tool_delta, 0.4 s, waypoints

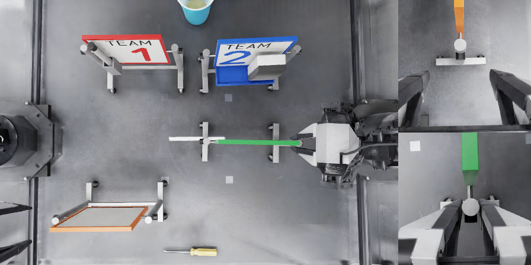R 195 553 -1, -55 83 1, 2 0 100, 14. L -317 498 -152, 57 82 1, 0 1 -100, 56. Camera 722, 0 100 4, 100 0 0

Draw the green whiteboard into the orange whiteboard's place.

R490441492501501497486 L500500500500500500501
